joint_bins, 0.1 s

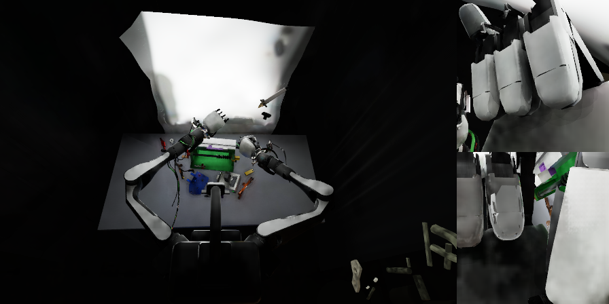R joints -29 -50 61 -36 19 -96, 532 -190 187, 48 -10 -87, -45 -88 -14, 31, tips 39 103 69, 43 46 74, 26 76 4, 40 74 -8, 53 73 -26. L joints 7 -81 83 26 -17 66, 598 -3 266, 16 -53 -83, 52 -67 53, 60, tips 34 -116 73, 35 -31 76, 20 -73 12, 33 -72 -2, 47 -71 -16. Camera -172 -18 1301, 51 -3 -86, -1 -100 2

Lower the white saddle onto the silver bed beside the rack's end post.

128 128 128 128 128 128 100 128 128 128 128 128 128 128 128 128 128 128 128 128 128 128 132 132 123 131 112 123 131 128 129 128 128 127 128 128 128 128 128 128 128 128 128 128
